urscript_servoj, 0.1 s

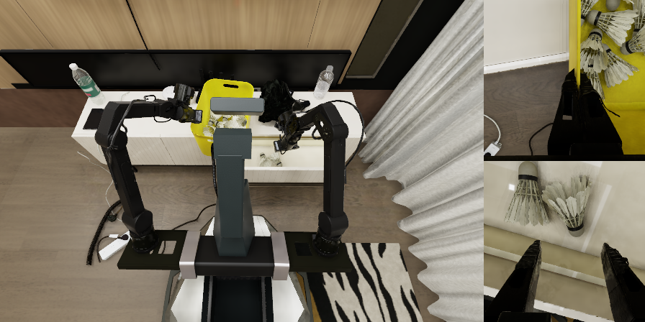R joints 18 108 -70 16 -5 3, 376 -206 6, 18 14 -97, 24 -97 -10, 54. L joints -29 91 -75 13 18 -8, 431 183 180, 56 -13 -82, -15 -99 5, 3. Camera -198 -29 950, 48 1 -88, 2 -100 0
servoj([0.3165, 1.8793, -1.2157, 0.2779, -0.0868, 0.0542]) # right
rq_move(120) # right
servoj([-0.5068, 1.5798, -1.3019, 0.2218, 0.3187, -0.1445]) # left
rq_move(247) # left

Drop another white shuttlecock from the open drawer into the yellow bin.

servoj([0.3005, 1.9147, -1.1755, 0.2050, -0.0710, 0.0569]) # right
rq_move(119) # right
rq_move(255) # left
